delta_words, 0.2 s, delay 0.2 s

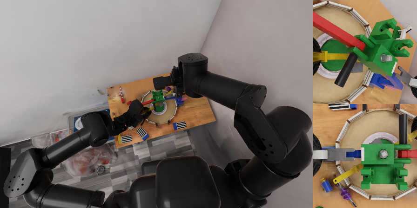R 101 726 296, 0 100 -1, -20 1 98, 12. L -57 799 220, 53 71 47, 68 -1 -74, 10. Camera 908, -1 95 31, 100 1 0

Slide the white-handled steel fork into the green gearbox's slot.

R left 6 down 3 near 1 ccw 1 tipright 1 close 12 L right 0 tipaway 0 close 10
